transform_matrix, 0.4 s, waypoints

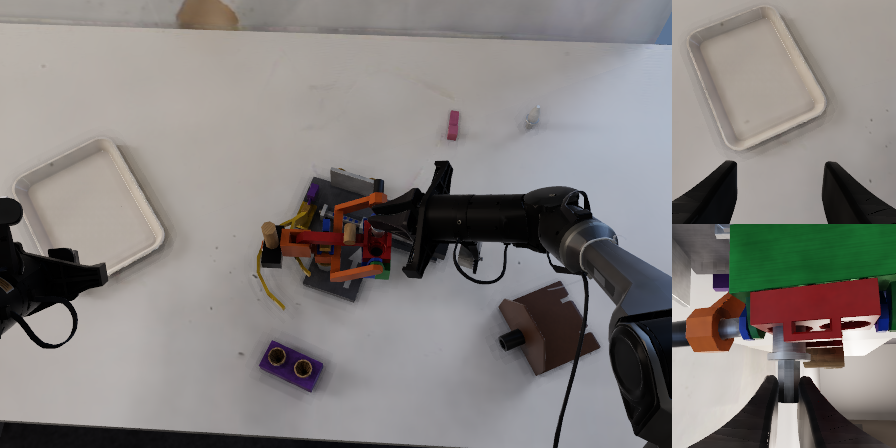R 357 -41 140, 20 85 -49, -97 26 4, 10. L 228 331 248, 58 12 -80, 17 -99 -3, 47. Camera -1 -14 873, 43 4 -90, 6 -100 -2
right matrix: -0.162 -0.966 0.202 0.357 -0.468 0.256 0.846 -0.041 -0.869 0.043 -0.493 0.140; gripper: 0.010
left matrix: 0.794 0.170 0.583 0.228 0.121 -0.985 0.122 0.331 0.595 -0.027 -0.803 0.248; gripper: 0.047

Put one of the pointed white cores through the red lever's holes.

right matrix: -0.146 -0.969 0.200 0.357 -0.480 0.246 0.842 -0.039 -0.865 0.027 -0.501 0.126; gripper: 0.000
left matrix: 0.794 0.170 0.583 0.228 0.121 -0.985 0.122 0.331 0.595 -0.026 -0.803 0.248; gripper: 0.046
